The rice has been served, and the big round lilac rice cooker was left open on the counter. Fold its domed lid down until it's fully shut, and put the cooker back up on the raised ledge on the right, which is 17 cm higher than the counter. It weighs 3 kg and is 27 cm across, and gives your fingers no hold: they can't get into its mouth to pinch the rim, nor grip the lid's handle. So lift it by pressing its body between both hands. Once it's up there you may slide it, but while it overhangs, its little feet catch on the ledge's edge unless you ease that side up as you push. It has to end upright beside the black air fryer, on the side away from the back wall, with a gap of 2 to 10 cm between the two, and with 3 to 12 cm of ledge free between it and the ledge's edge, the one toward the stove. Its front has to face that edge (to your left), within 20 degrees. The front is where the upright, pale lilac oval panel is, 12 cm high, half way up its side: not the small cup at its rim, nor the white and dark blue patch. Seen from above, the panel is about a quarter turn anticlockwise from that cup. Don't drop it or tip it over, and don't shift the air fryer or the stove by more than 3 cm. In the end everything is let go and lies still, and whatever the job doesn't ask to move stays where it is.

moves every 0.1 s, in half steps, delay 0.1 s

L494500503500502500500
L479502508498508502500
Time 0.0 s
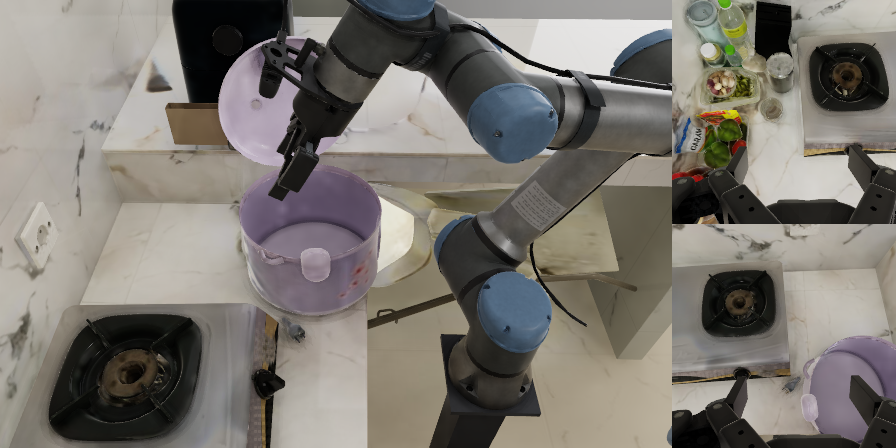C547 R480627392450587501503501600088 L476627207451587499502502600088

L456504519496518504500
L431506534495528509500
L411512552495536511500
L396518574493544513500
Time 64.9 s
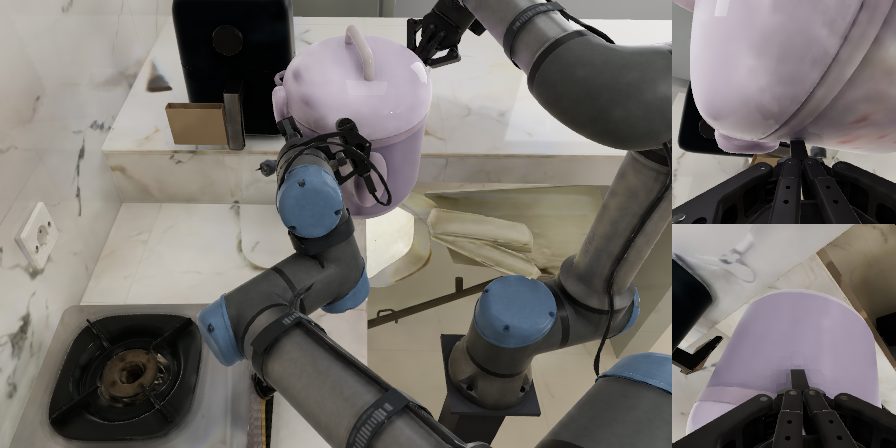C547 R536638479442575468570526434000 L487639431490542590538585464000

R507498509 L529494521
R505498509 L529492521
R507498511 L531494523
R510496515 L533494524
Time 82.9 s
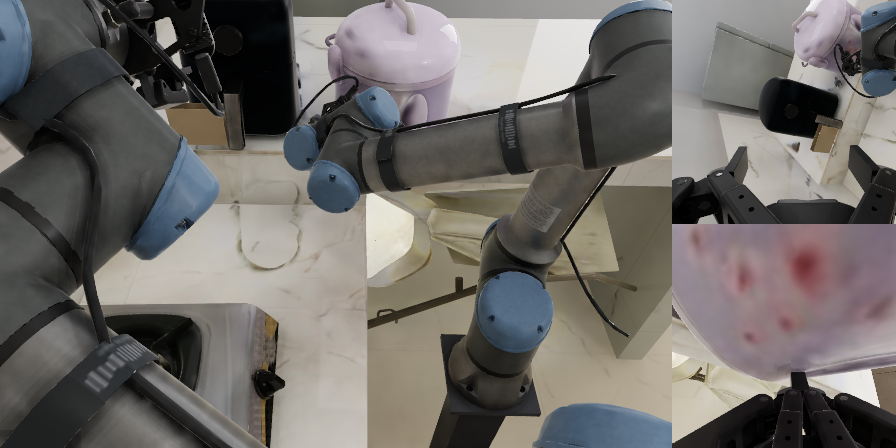C547 R537673475562545565558418501000 L457567388508542591530586458088

R497492508
R495490509
R495490511
R495492513
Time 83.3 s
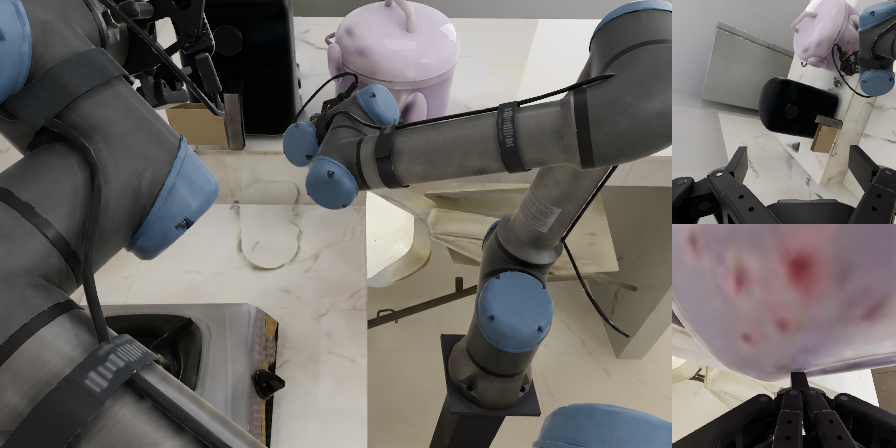C547 R537672476562545565558418501000 L457567388508542591530586458088

R495494513
R496494515
R495494513
R496494515
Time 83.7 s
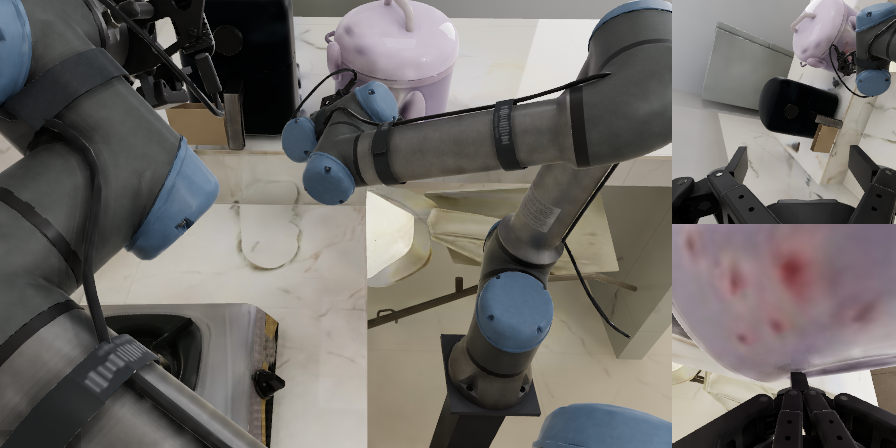C547 R537671478562545565558418501000 L457567388508542591530586458088

R493494513
R494494515
R494496515
R495496523
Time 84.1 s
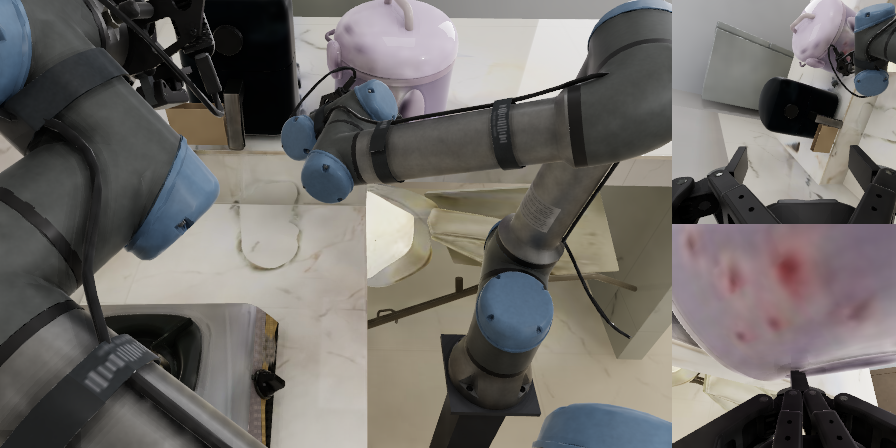C547 R536671479562545565558418501000 L457567388508542591530586458088

R500500500
R500500500500500500500
R504504481
R505502487
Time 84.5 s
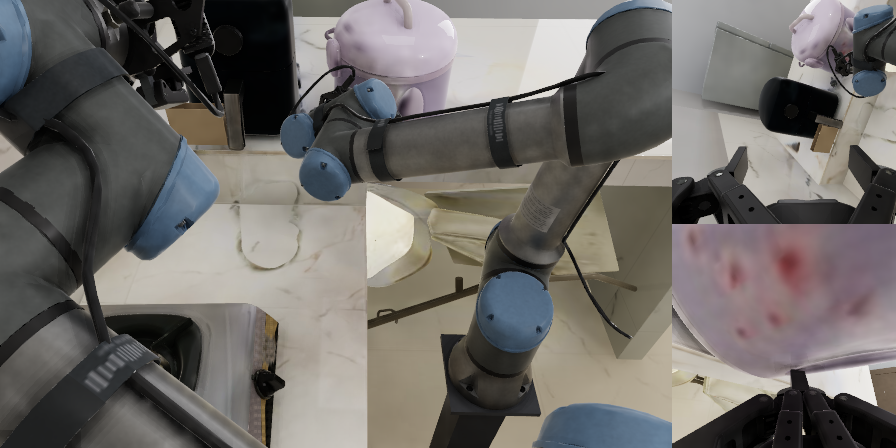C547 R536671479562545565557418502000 L457567388508542591530586458088

R503500492
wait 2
R500500502
R501500506
R499500508
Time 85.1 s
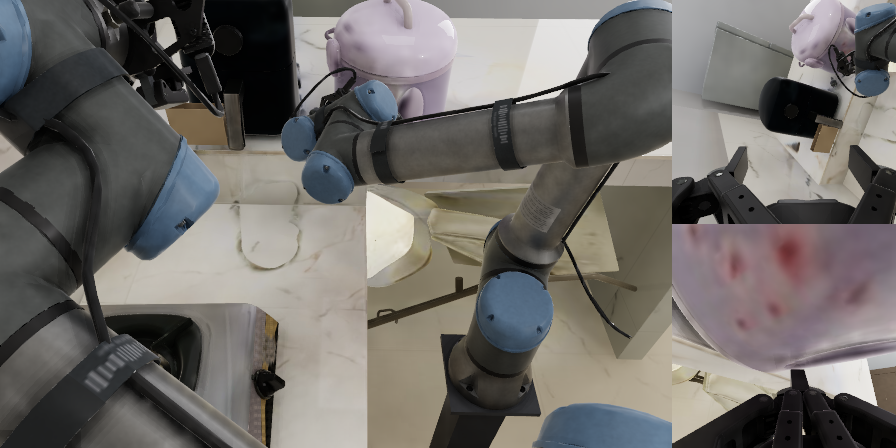C547 R537671479562545565557418502000 L457567388508542591530586458088

R499498508
R499498508
R501498510
R499500510
